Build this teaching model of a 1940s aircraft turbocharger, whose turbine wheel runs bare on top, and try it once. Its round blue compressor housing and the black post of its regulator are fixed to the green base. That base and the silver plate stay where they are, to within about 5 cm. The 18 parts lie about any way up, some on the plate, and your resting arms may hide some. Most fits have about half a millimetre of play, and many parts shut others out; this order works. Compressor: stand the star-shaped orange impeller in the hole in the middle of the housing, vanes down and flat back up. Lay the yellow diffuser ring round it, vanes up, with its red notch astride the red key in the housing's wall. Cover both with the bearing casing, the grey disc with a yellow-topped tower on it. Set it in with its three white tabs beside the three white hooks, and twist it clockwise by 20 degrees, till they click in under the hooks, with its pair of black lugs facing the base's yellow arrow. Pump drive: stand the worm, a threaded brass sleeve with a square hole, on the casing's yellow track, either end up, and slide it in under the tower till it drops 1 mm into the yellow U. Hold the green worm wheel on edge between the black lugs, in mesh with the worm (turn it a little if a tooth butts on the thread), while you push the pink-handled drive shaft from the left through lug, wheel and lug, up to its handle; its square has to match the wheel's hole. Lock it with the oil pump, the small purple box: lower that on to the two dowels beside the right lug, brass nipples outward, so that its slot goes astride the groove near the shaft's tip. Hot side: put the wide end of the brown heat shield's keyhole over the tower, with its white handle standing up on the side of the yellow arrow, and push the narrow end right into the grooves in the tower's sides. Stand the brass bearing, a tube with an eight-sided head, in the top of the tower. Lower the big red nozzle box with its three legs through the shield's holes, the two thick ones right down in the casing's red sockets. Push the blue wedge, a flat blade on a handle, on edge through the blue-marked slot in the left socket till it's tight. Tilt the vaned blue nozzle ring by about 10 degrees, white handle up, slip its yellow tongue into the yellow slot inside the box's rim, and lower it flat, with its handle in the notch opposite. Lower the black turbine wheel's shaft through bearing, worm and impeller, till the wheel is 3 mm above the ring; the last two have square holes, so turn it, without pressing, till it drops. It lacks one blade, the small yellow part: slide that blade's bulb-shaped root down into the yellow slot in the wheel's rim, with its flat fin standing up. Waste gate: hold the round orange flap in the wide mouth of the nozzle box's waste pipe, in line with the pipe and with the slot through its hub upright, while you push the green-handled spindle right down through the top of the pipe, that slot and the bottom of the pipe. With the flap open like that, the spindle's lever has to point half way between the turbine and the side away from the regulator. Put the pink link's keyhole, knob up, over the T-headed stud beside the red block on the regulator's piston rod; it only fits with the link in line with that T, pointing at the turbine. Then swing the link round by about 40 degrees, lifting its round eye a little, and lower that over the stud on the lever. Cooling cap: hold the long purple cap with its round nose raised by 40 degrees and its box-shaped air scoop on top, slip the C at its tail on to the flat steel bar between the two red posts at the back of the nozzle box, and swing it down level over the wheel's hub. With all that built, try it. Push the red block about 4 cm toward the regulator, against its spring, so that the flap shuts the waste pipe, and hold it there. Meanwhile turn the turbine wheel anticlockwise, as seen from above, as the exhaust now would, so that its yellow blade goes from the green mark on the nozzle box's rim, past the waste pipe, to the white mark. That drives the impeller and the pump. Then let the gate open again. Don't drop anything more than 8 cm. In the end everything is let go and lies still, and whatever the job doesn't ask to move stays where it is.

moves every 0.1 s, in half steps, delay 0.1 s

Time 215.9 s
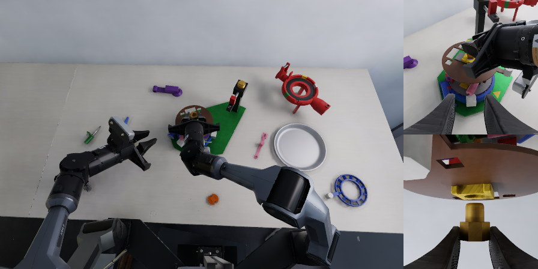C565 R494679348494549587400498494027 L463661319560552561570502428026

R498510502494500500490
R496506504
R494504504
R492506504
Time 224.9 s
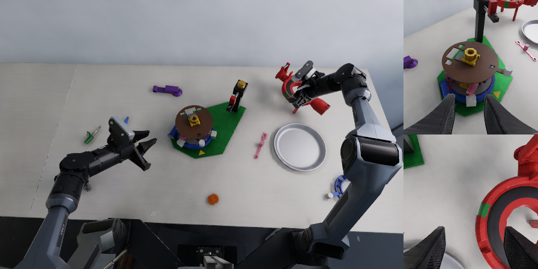C565 R588683374468586540574496568055 L463661319560552561570502428026

R527504515502510504500
R513500511
R509498512
R509500510
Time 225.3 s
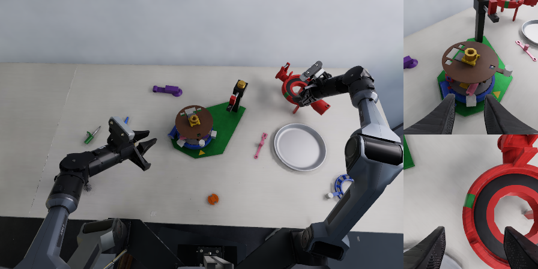C565 R590683374467585541576498566055 L463661319560552561570502428026

R509500510
R509500510
R509500510
R504500506
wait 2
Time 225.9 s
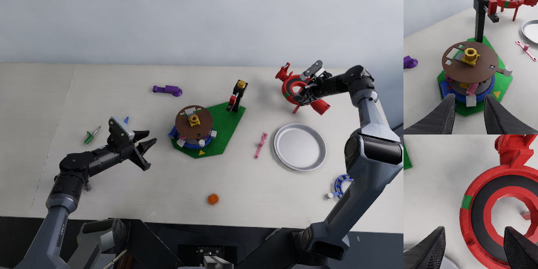C565 R590683375468585541576497565055 L463661319560552561570502428026

hold
R497514512
R489526523500502500500
R486540529
R480548533
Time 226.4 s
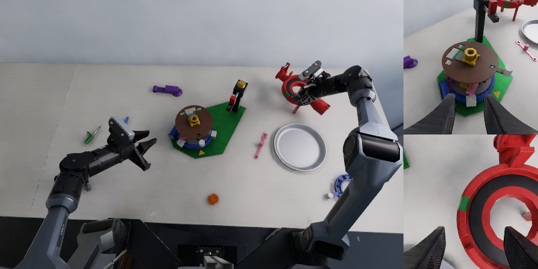C565 R590687377468586540576499565055 L463661319560552561570502428026

R483538523
R485526515502500500500
R490510509
R494504504
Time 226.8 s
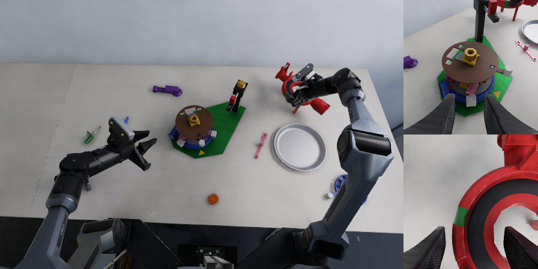C565 R588692380468586540576499565055 L463661319560552561570502428026

R494500504
R494500504
R496500504
R496500504
R496500502
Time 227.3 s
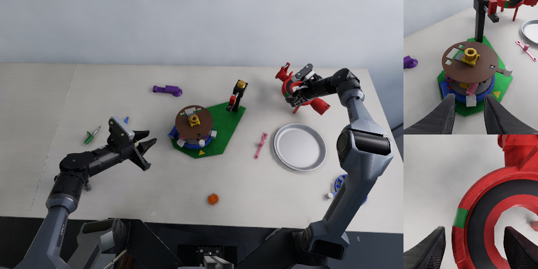C565 R588692380468586540577498564055 L463661319560552561570502428026

R496500500
hold
hold
hold
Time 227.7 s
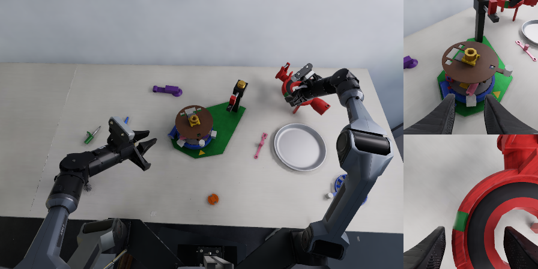C565 R587692380468586541577498564055 L463661319560552561570502428026

hold
hold
hold
R500498500500500500473
R500498500500500500473
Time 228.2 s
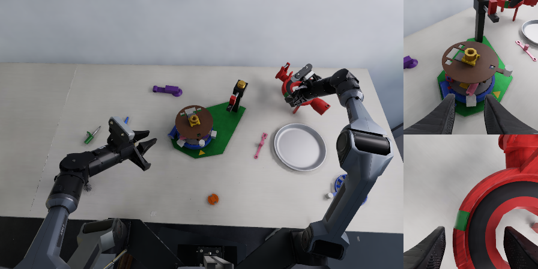C565 R587693380468586540576498564042 L463661319560552561570502428026

R500498500500500500487
R500498500500500500489
R500498500500500500489
R500498500500500500489
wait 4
R500492498498500500490
R500486494496500500490
R498472492
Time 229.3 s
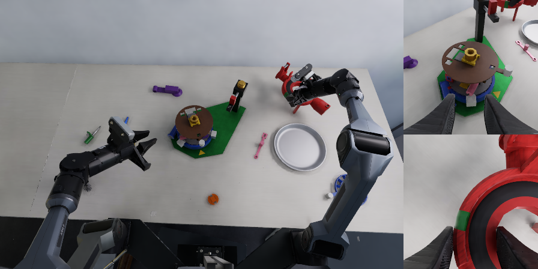C565 R587693380468586540577499564040 L463661319560552561570502428026

R498458492496500500490
R500452500500500500490
R503448510506498498490
R505454516510498497490
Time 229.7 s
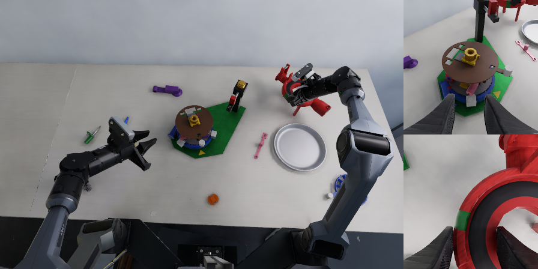C565 R586691378467587536577503564040 L463661319560552561570502428026

R505460516512498497490
R505468512510500497490
R503470510508500498490
R503470510508500498490
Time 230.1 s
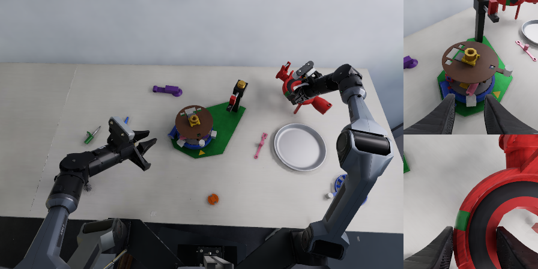C565 R586689379467587536577502564040 L463661319560552561570502428026

R503470510508500498490
R502474508508500498490
R502482506506500498490
R502492504
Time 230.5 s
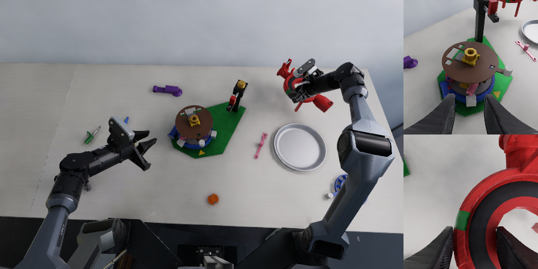C565 R587686379467586539577500564040 L463661319560552561570502428026

hold
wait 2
R490484507504498498490 L498502500493496490500
R481468511508498498490 L498506498485490481500
R453430519516496497490 L492514498470476462500
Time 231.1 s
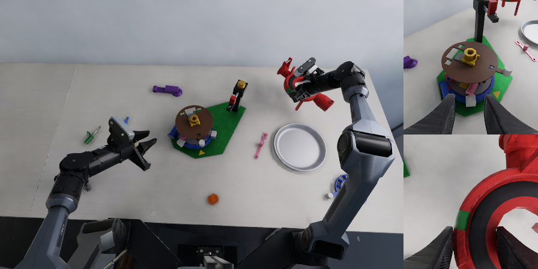C565 R586684380468586540576498565040 L463661319561551560571500429026

R431396524522496499490 L486522501455464446500
R413368523528494498490 L480526501448456435500
R405356517530494498490 L476526503446452431500
R404354505530494500490 L474524503450454433500
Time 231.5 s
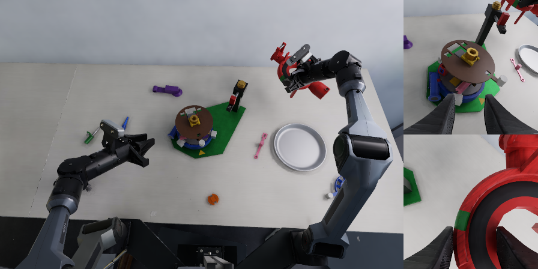C565 R573665384468580551573487567040 L461664318562547563578461451026

R406356497530494502490 L474522503454456436500
R407356487530492504490 L478520503467468456500
R409356481530492504490 L482518501480480473500
R412356471528492506490 L488512501491490488500
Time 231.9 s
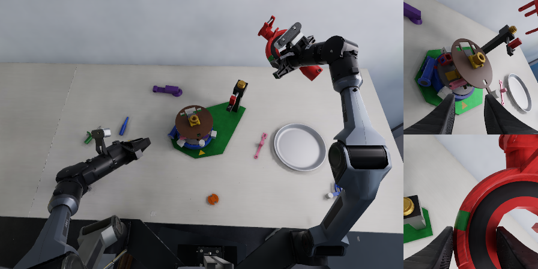C565 R556641383464569562569475568040 L457667319561543566572434477026

R414356461529492508490 L494506500496496492500
R417358451529492510490 L498504502496498494500
R421360442529492510490
R421382440523492513490
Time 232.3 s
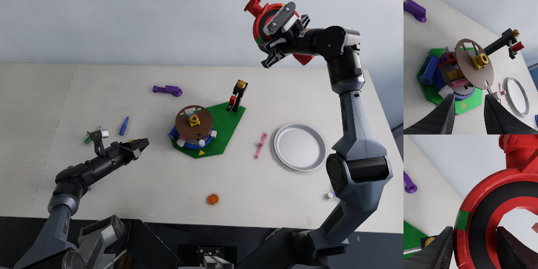C565 R541617376457556570567467567040 L457667318561543567571433479026

R421404442517492513490
R413472453498492508490
R404532463484490505490
R398588468470490500490
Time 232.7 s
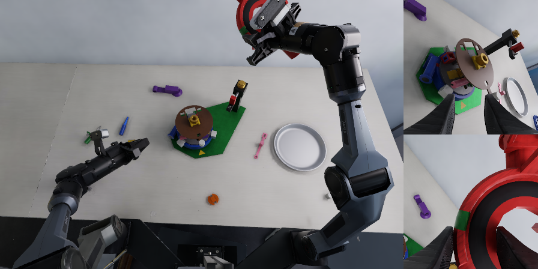C565 R526606366449550570564468570040 L457668319561543566570432480026

R394624468462490496490
R394648464457490490490
R397656458457490488490
R403650445459492486490
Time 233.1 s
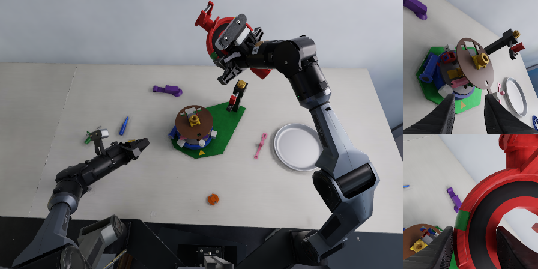C565 R507625358446565554558482580040 L457668319561543566570431481026

R408644435461492484490
R416638427465492482490
R421638420467492480490
R438624431473494481490
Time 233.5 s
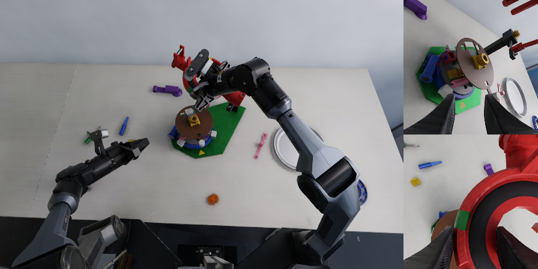C565 R494644347449577538552492585040 L457668319561543566570431481026

R449610445481494485490
R472580468487496491490
R489556487494498492490
R500532500
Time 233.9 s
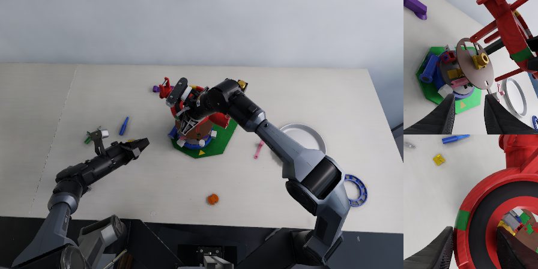C565 R485660336454585526547499588040 L457668319561543566570431481026

R502520506
R504518508
R504518508
R504518508
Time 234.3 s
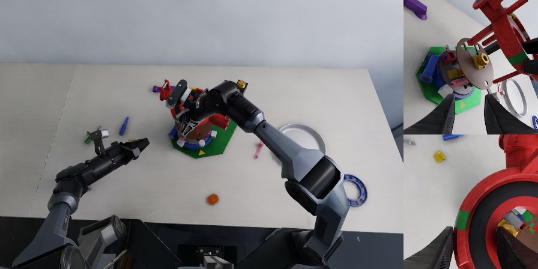C565 R485660336454585526547499588040 L457668319561543566570431481026

R504516508
R502514506
R502510504
R500506502
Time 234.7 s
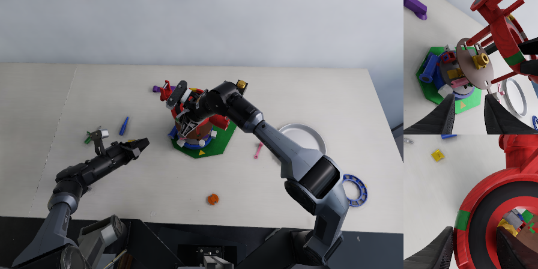C565 R485662337455585526547498588040 L457668319561543566570431481026

hold
hold
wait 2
R502502504502500502490
R502506508504500504490
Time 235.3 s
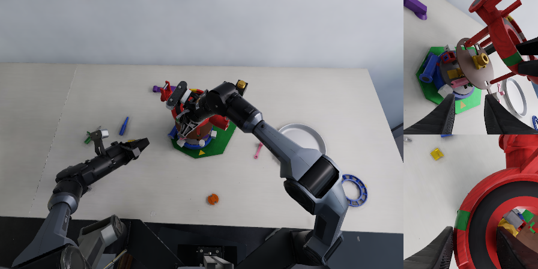C565 R485662337455585526547498588040 L457668319561543566570431481026

R504508506502500502490
R506502502500500500490
R506494500
R504492500
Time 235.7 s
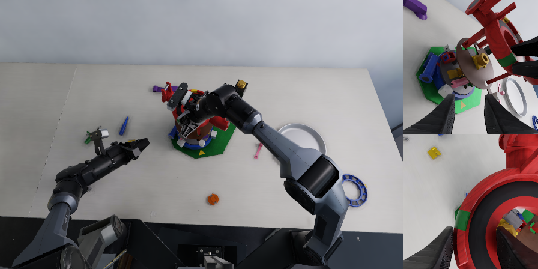C565 R486665337455585527548498588040 L457668319561543566570431481026

R504492500
R504492500
R504492500
R504492498
R502494498
R502494496
R500496496
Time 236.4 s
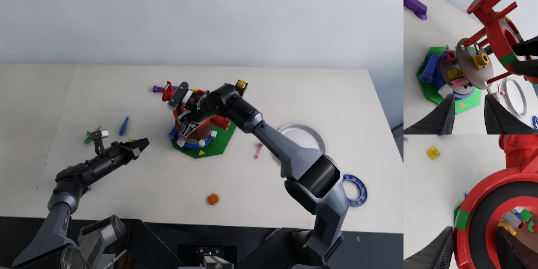C565 R486664338455585527548497588040 L457668319561543566570431481026

hold
hold
hold
hold
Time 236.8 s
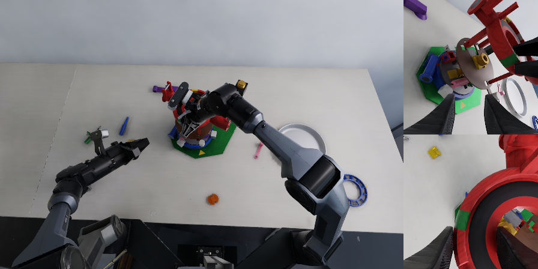C565 R486664337455585526548498588040 L457668319561543566570431481026

R496502500
R494504500502500502490
R494506498
R496510498
R496512500
R494512502
R494512502
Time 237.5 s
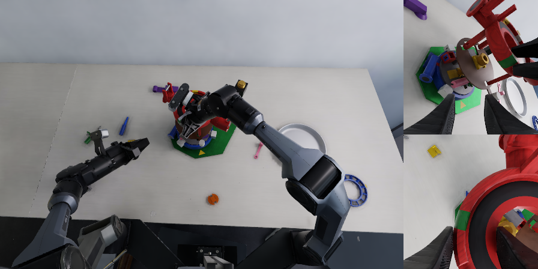C565 R486665337455585526548498588040 L457668319561543566570431481026

R496512500500500500490
R496512498
R496510498
R496508498
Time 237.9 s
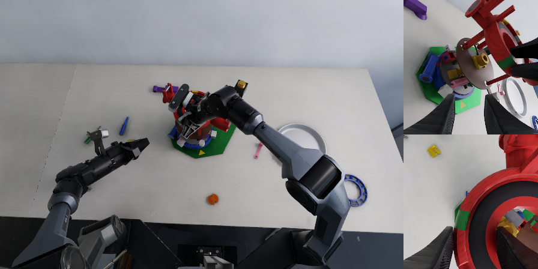C565 R486666337455585526548498588040 L457668319561543566570431481026

R496508500
R496508500
R496508500
R496508500
R496506500
R498506502
R498506500
R498504500
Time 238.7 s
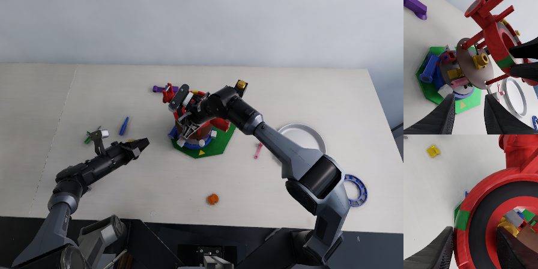C565 R486666337455585527548498588040 L457668319561543566570431481026

hold
hold
hold
hold
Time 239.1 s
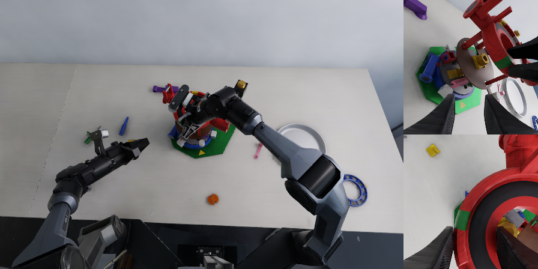C565 R486667337455585526548498588040 L457668319561543566570431481026

hold
R498506502502500502490
R496512504
R496524504
R496530502
R498536502
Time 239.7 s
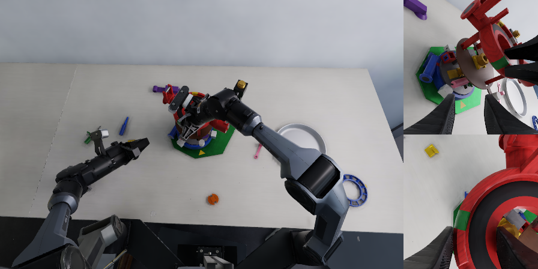C565 R486669338455585527548498587040 L457668319561543566570431481026

R498536502
R500528500
R502520496500498498490
R500514498
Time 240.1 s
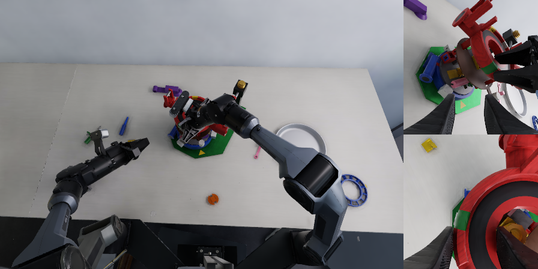C565 R486675338455585527548498587040 L457668319561543566570431481026

R500510500502498500490
R500512500
R502514498500498500490
R502510498
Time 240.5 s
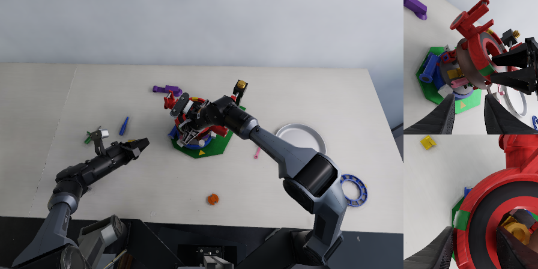C565 R486677337455585527548498588040 L457668319561543566570431481026

R500506498
R502502500
R502504500
hold
hold
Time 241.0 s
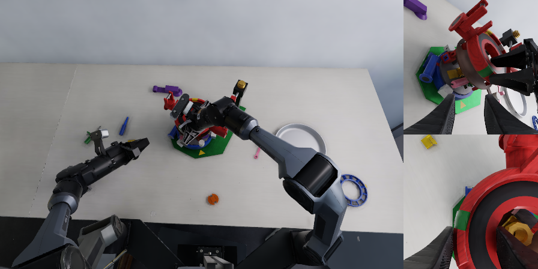C565 R486677337455585527548498588040 L457668319561543566570431481026

hold
hold
hold
R500508502
R498514506502500502490
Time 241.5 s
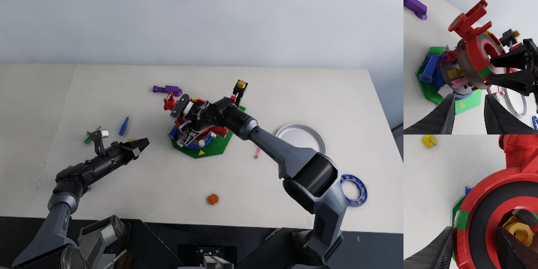C565 R486677337455585527547498588040 L457668319561543566570431481026

R498520506
R498526504
R498522502500500500490
R500518500498500500490
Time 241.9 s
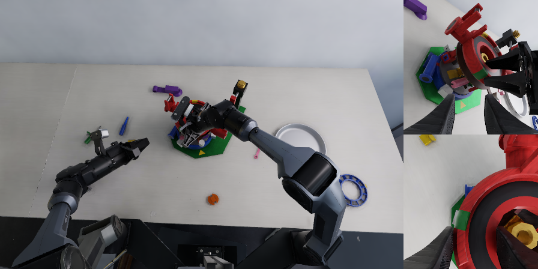C565 R486681337454585527547498588040 L457668319561543566570431481026

R500510500
R500504500
hold
hold
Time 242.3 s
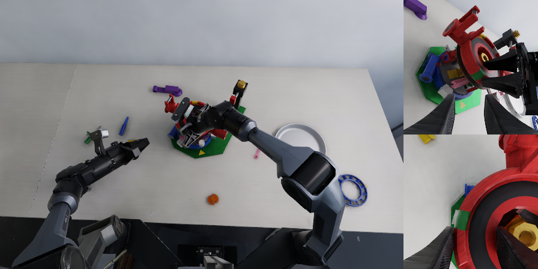C565 R486682337454585526547498588040 L457668319561543566570431481026

R500504500
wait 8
R500502500500500498514
R500502500500500498512
R500502500500502498507
R502504498
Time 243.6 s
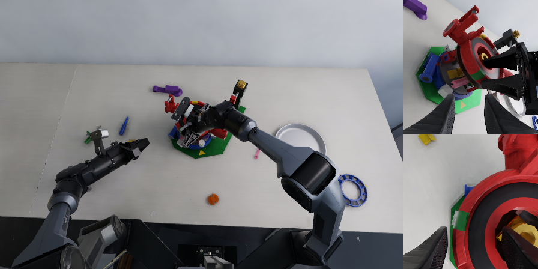C565 R486682338454585527547498588051 L457668319561543566570431481026

R504504500
R504504500
R502502498
hold
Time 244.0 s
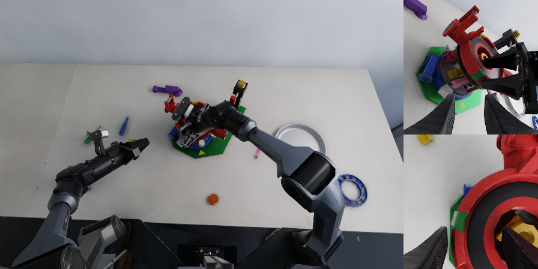C565 R486682338454585527548498588051 L457668319561543566570431481026

R504498494
R507492490498498498500
R515480485
R525468481
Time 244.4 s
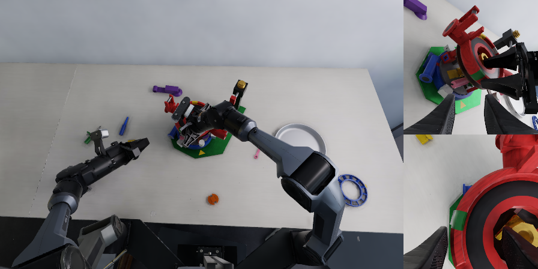C565 R486681337455585527548498588051 L457668319561543566570431481026

R527462482
R527464482
R521478489
R516490495
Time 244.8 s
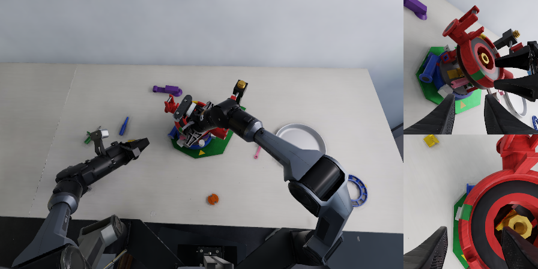C565 R488675335454585527547498588051 L457668319561543566570431481026

R512498497
R512498497
R510496499
R510496499
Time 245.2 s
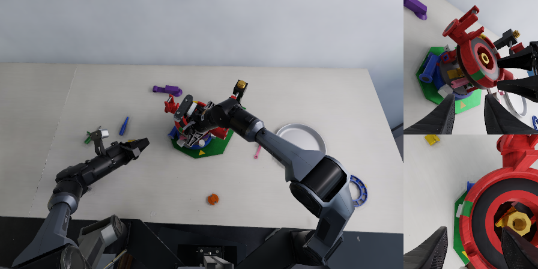C565 R489675335455585526547498588051 L457668319561543566570431481027

R508496500
R504496500
hold
hold
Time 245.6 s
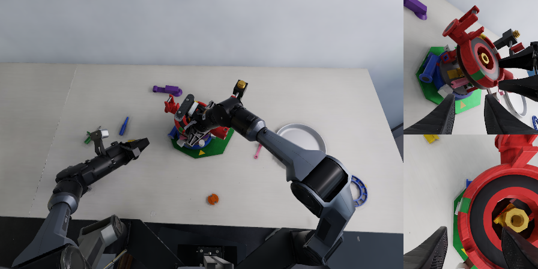C565 R490675335455585526547498588051 L457668319561543566570431481026

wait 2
R510484495505492510500 L476522497491494515500
R520466491507484520500 L452544497480486529500
R553436485516480535500 L394560502471472556500
R577414484521478549500 L348560509470462578500
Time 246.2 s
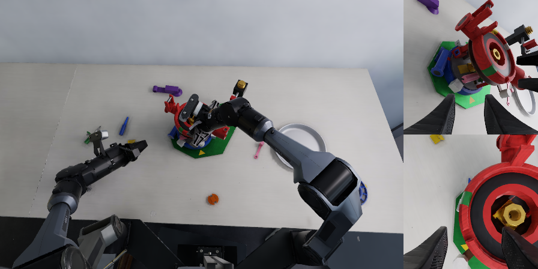C565 R494670333447581524541500591051 L451674318552557564578438491026

R603418486529492552500 L319524520485456587500
R614430490531504552500 L307488529499454588500
R617462487528520542500 L318438536517458585500
R617486485526528535500 L328406542527462581500
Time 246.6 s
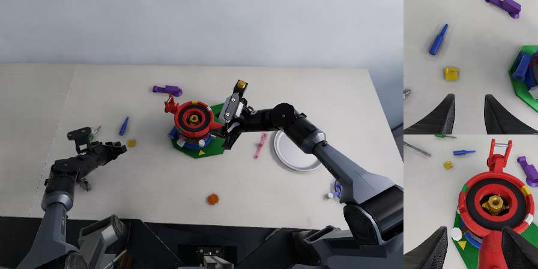C565 R514657329426558534540498592051 L423678321506576565597480514026

R591506487515528523500 L348380547536468576500
R569514488507524516500 L367368550540476574500
R538514494498518508500 L387408554532486566500
R518512495494510504500 L399450560521494561500
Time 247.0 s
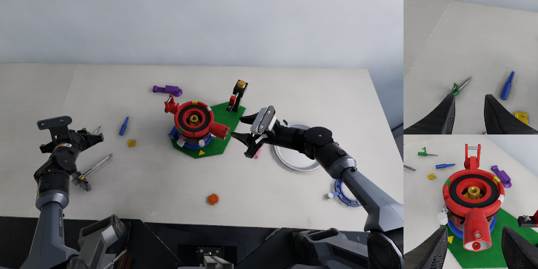C565 R527658327426547548553496585051 L401663328469559575595514528027

R506508498494506502500 L424524566507504546500
R504508500494504502500 L444578569496510534500
R502508500496504502500 L488608565493522516500
R502508500 L521620559492532502500
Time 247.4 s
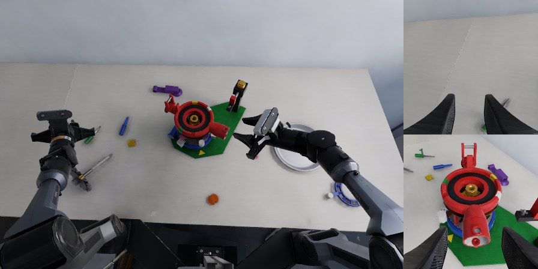C565 R528658327426547549554497584051 L391676338462556574592532523026

R502508500 L571616546493544480500
R502506502 L606612536494550464500
R500506502 L629602515491552452500
R500504502 L638596496487552451500
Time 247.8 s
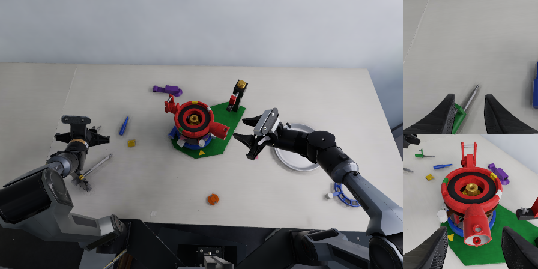C565 R528658326426547549555499584051 L404697342489566574598518498026

R500504502 L607570488488540463500
L575550486491528474500
L538524494495516488500
L516508499500510496500
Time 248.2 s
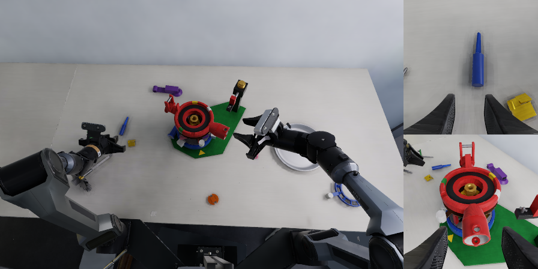C565 R528658327427547549555499583051 L417708339512572568598501482026

L508498504502506500500
L506494506
L508494506504504500500
L508494506
L506494506
L506494506
L506494506
L506494506
